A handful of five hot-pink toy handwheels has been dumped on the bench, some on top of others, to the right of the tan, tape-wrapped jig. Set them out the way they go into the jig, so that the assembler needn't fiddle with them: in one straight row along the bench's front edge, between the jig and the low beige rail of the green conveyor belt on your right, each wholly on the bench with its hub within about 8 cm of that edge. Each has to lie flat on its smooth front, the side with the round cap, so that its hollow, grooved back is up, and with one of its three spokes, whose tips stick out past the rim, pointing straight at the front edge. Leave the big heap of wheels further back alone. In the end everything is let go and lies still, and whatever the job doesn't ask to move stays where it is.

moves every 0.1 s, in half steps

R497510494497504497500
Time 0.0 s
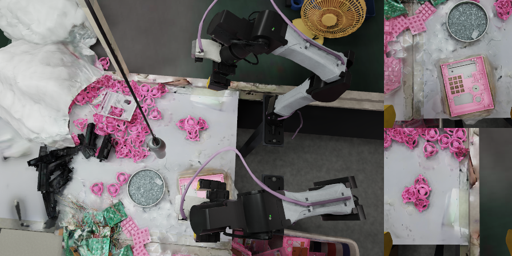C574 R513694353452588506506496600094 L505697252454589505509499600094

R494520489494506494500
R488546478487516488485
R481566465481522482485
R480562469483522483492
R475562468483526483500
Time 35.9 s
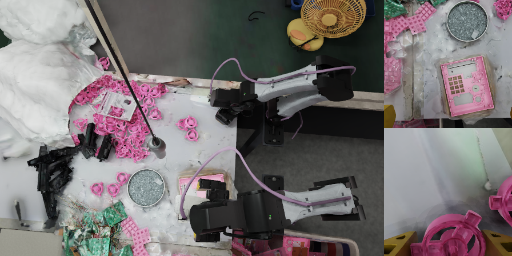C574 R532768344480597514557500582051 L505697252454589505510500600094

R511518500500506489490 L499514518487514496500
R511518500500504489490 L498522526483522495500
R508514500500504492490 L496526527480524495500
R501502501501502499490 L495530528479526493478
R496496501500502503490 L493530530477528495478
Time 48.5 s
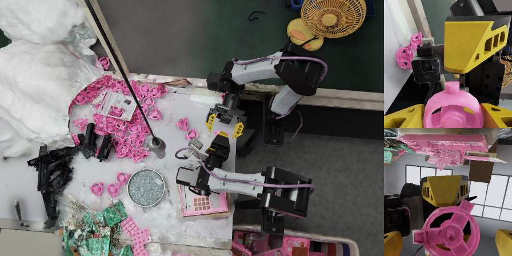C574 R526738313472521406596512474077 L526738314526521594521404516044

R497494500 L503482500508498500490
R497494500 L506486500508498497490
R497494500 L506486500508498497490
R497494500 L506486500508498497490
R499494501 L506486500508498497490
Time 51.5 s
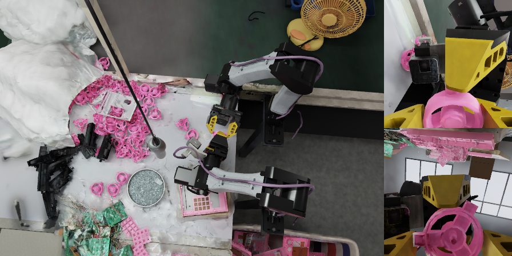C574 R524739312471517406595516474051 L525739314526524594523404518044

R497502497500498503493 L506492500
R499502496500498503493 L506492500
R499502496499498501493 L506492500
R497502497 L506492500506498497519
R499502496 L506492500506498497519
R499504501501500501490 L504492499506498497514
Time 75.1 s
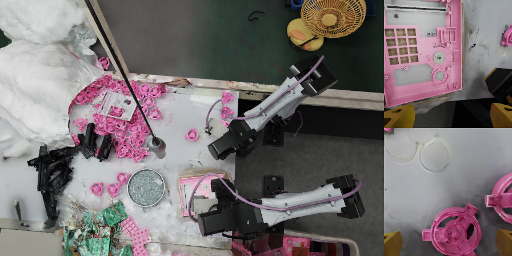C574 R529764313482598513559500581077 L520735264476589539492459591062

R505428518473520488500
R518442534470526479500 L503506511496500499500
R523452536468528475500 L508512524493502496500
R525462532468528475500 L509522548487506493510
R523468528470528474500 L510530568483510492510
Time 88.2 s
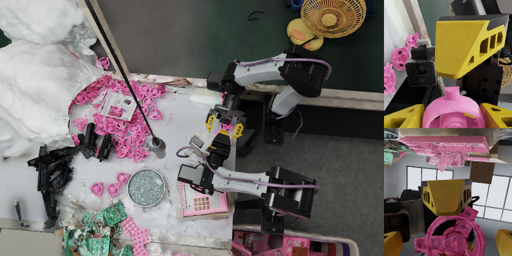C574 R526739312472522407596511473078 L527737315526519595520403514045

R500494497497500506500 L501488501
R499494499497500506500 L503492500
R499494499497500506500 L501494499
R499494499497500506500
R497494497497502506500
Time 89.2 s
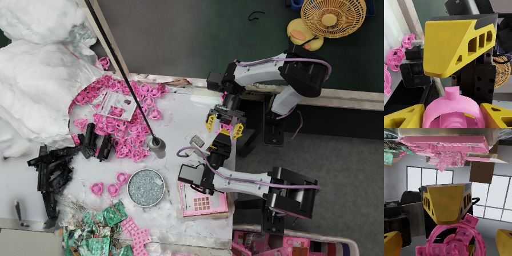C574 R526739312472522407596511473078 L527736315526518595521403513045

R499494499497500506500
R499494499497500506500
R496486501494504509500
R490480504489506512500 L501498499
R492476506489506514500
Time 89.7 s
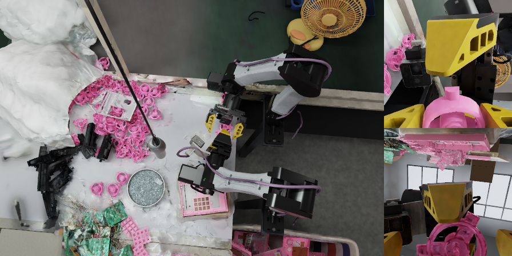C574 R526738313471520407595512473078 L528736315526518595521403513045

R493476504489506514500
R496480501492504511466
R497486500494504509466
R496488501496502507481
R493490504497504511493 L504504499
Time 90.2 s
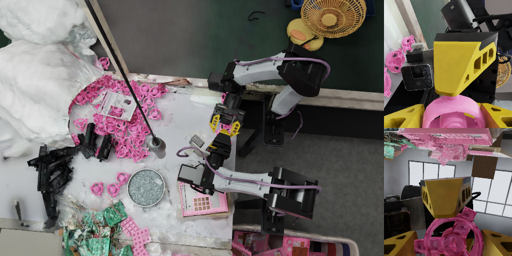C574 R526737313470518406595512472051 L527735315526518595522403512045

R493490504497504511493 L504504499
R492490503497504511493 L504504499
R492490503497504511490 L504504499499500496519
R493490504497504511490 L504504499499500496519
R494490509499506513490 L501502490499496496514
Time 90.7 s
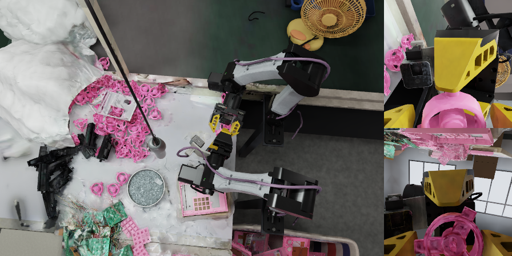C574 R526737313469517406595513471051 L527735315526518595521403512062

R497492514500510511490 L497500483499492499500
R502494518509510520490 L489498465492484503500
R506496520516508527490 L486498448485476505500
R510502515525500535490 L488504435472472503500
R513508510533494538490 L492514431459472502500
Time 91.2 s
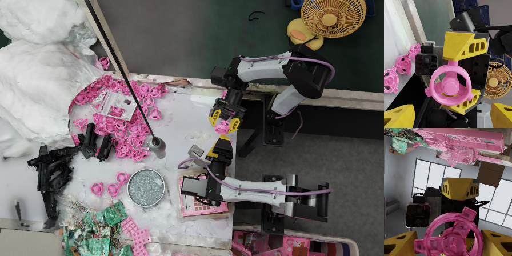C574 R525736317462520409591525468051 L524731307512523597524405519062

R513512504537486539490 L493522427452470498500
R511510503543484542490 L494528422448468494500
R510510501543480542490 L494530417448466491500
R508512500543478544490 L494530414448464491500
R506512497542474543490 L494528411449462490500
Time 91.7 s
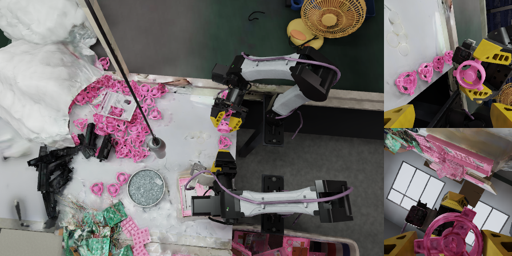C574 R527737318465532412585549484051 L523732293491546588518414547062

R506514494542470543490 L491524408449462490500
R506514491542468543490 L490522404449462487500
R504514493540466545490 L490522401449462487500
R506516491538466545490 L493522398450462485500
R503516491536464543490 L494520397450460485500
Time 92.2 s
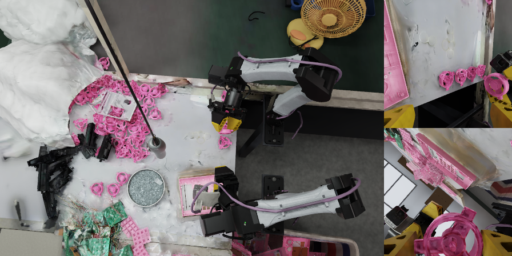C574 R528739316474544414574566512051 L521732276474567569501429570062

R501516490535462545490 L494518397450462485500
R498514490535462545490 L492516395450464485500
R498516490533460546490 L493516412457470487500
R498518490532460548490 L494514428464476488500
R496518490531460549490 L496514452474484489500
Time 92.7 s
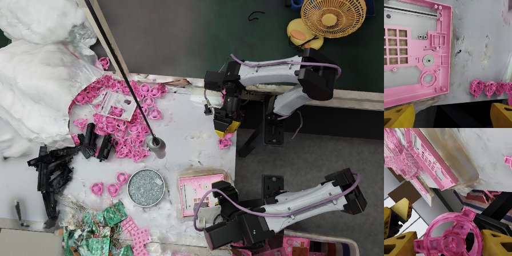C574 R529742313485554417554575539051 L520733263468581549485445582062

R493516490531458549490 L495510465481488493500
R490514490528458549490 L495508473486492495500
R488514489528458549490 L494508477489492497500
R488518489526456548490 L493506479489492497500
R488518489526456548490 L493506479490492499500
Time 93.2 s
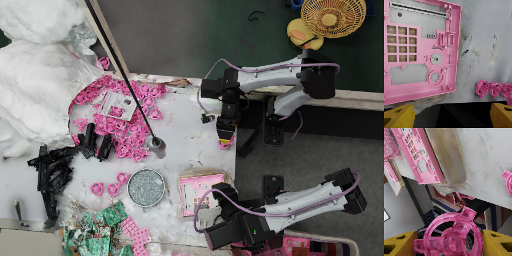C574 R530745309495563422526576560051 L521734262469583546483448584062

R486518489525456549490 L491506480490494499500
R486518489522456549490 L491504480490494499500
R484520488521456548490 L491504480490494499500
R484518488521456548490 L491504480490494499500
R481518488519454546490 L491504480490494499500
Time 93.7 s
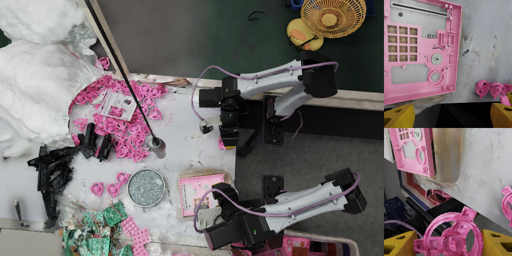C574 R531748306501571430493570571051 L521734261469584545483448584062

R480518486518454548490 L491504480490494499500
R479520488518454548490 L491504483493494499500
R480520486518454548490 L494506489496496499500
R480520486516454546490 L496506493
R479522485515454548490 L494504494
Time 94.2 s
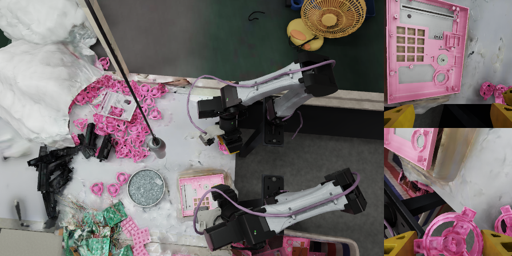C574 R532751303505578438459558570051 L521734260469585542481451585062

R477522486514454546490 L494504494
R479522485514454546490 L496504496
R480524486514454546490 L496502496
R483524486515454545490 L496502496
R484526488514454544490 L496502496
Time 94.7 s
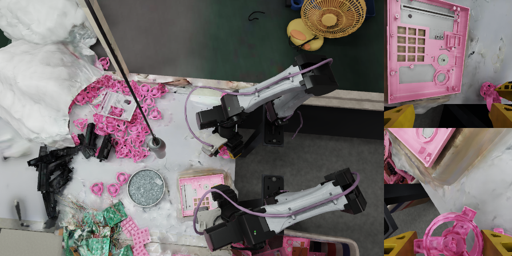C574 R531754299504584446430541558051 L521734260469585542480451585062

R486528489514454544490 L496502496
R487530490514454544490 L494502497
R487530490514454544490 L494502497
R484528490514454544490 L494502497
R483526492512454545490 L494502497
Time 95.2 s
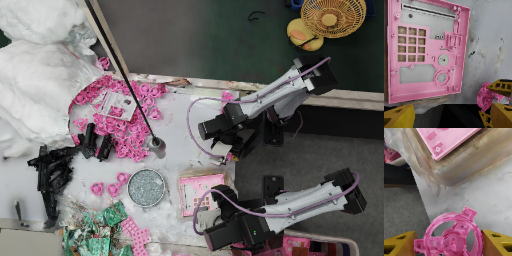C574 R532758297502589454410522538051 L521734260469586542480451585062

R481526493512454545490 L494502497
R481526493512454545490 L496502499
R480526495509464539490
R479524493505472532490
R480522495503482525490
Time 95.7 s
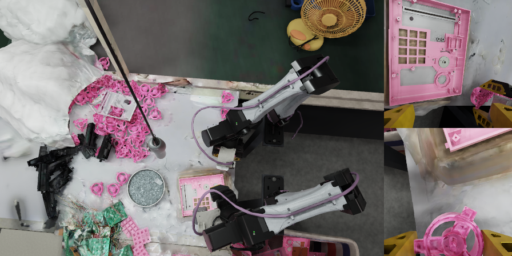C574 R532763297497592460402504517051 L520735259469585541480451585062

R481522493502484524490
R484518493502488518490
R486518495500492514490
R484518493499496513490
R487518493497496511490
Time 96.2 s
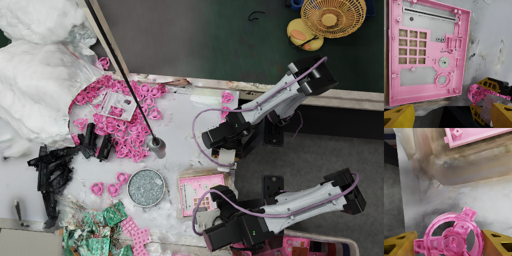C574 R531766297495592462401500513051 L520735259469585541480451585062

R490514493497496511490
R489508492497498511490
R489504492497498511490
R490504493497498509490
R491504494497498509490
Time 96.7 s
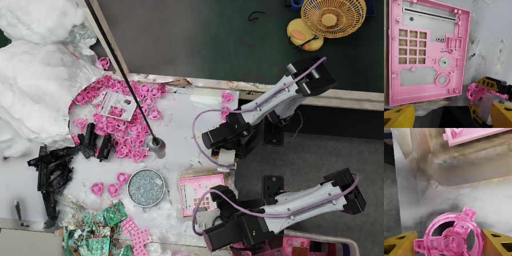C574 R531767297494592461401499512051 L520735259469585541480451585062

R491504494497498509490
R491504494497498509490
R491504494497498509490
R491504494497498509490
R491504494497498509490
R491502494499498507490
R493500496499498507490
R496500496
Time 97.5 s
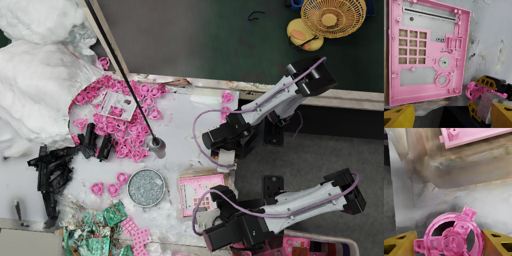C574 R530768296492592461401496512051 L520735259469585541480451585062

hold
hold
R497498497
hold
hold
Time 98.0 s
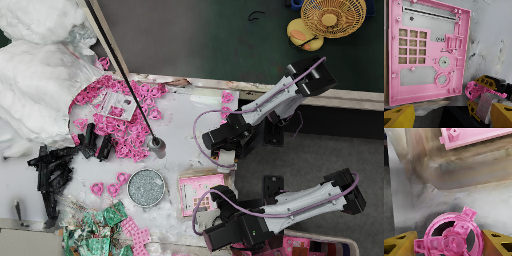C574 R530768296491591460401495511051 L520735259469586542480451585062

hold
R504500499499504496490
R507504498497506492490
R510508498498508490490
R511512500498508487490
R511512500498508487490
R510510498498506490490
R504498496497506494490
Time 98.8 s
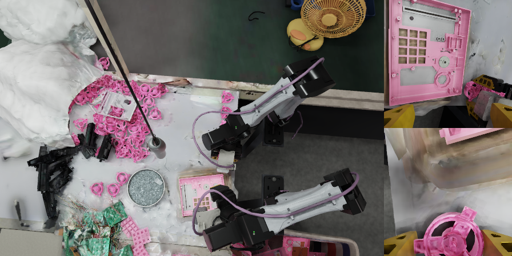C574 R531769296493592461401498513051 L520735259469586542480451585062

R503490494496504499490
R503490494496504499518
R501490496496504499518
R501492496496504499514
R503492497496504499500
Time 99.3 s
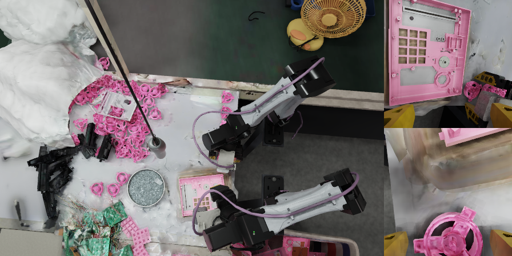C574 R531769296493592461401498514068 L520735259469586542480451585062

R503492497496504499500
R501494496496504499500
R503494497494504497500
R503494497496504496500
R503486497497504497500
R503478494
R503452497499506499522
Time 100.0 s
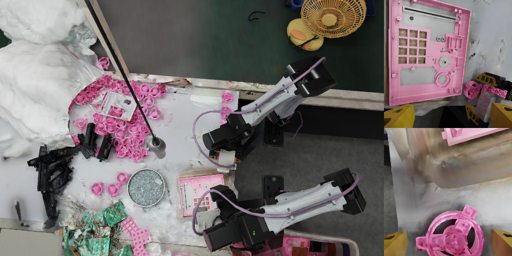C574 R531768296493592461401498514073 L520735259469586542480451585062

R499426499501508499522
R494394506508516500512
R493376516518524498500
R503372534525532497500
R509372551531538494500
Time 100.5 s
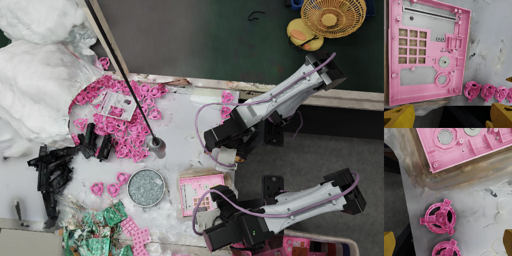C574 R527746296485593466403492522089 L520735259469586541480451585062

R515378565534544494500
R515378570534546494500
R518380570531546497500
R518382570530544498500
R518408559527536498500
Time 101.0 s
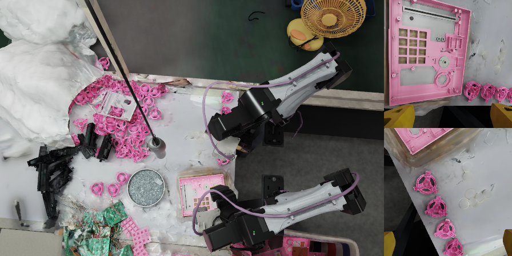C574 R526721304475596485411483542089 L520735259469586541480451585062

R519436549523530497500
R518472536517520494500
R515490525513514493500
R509494517507510496500
R503492508504508499500
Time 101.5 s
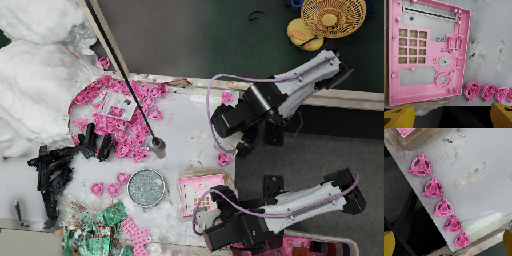C574 R528717309477597495414482547089 L520735259469586541480451585062

R500490506500506500500
R499490504500506500500
R497490503499506501500
R497490503501506501500
R497490503501506501500
R497488503500506503500
R497488503
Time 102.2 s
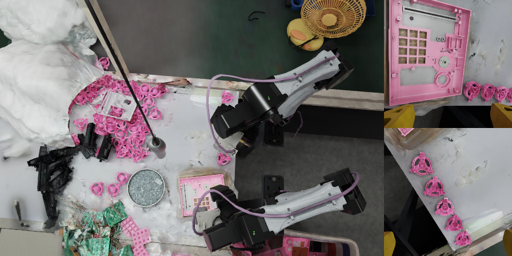C574 R528717309477597495414482548089 L520735259469586541480451585062

R497488503
R497488503
R497488503
R497488503
R499490501
R500494503
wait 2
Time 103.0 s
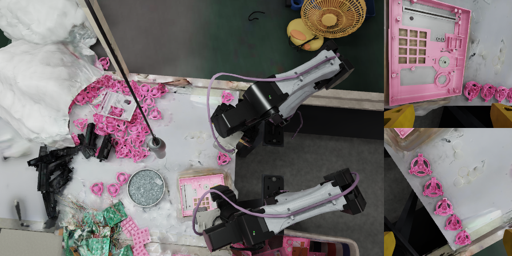C574 R528716309476597495415482550089 L520735259469586541480451585062

hold
hold
hold
hold
hold
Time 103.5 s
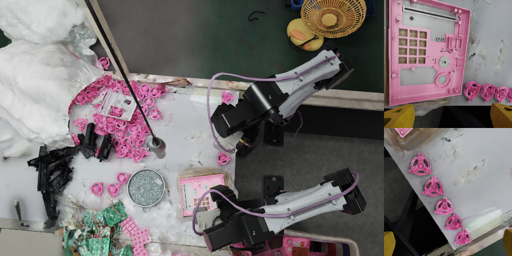C574 R528716309477597496415482550089 L520735259469586541480451585062

hold
hold
hold
hold
hold
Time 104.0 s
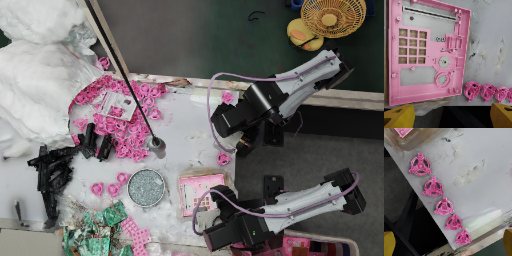C574 R528716309476597496415482550089 L520735259469586541480451585062

done
